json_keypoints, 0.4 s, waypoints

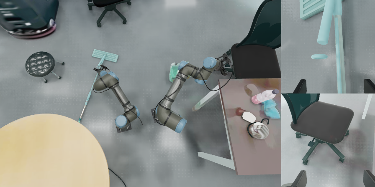R 120 -710 833, 4 -74 -67, -100 -8 3, 87. L 787 368 85, 63 26 -73, -41 -69 -60, 87. Camera -284 89 1960, 31 -9 -95, -27 -96 0
{"right": {"points": [115.2, -621.0, 913.2, 173.4, -705.6, 831.4, 67.0, -714.5, 834.6]}, "left": {"points": [711.7, 336.9, 172.7, 765.2, 331.4, 52.8, 809.0, 405.4, 116.9]}}

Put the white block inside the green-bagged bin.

{"right": {"points": [100.7, -615.0, 924.1, 157.2, -703.2, 844.8, 50.2, -708.2, 846.5]}, "left": {"points": [711.5, 336.9, 172.6, 764.9, 331.5, 52.6, 808.8, 405.4, 116.8]}}
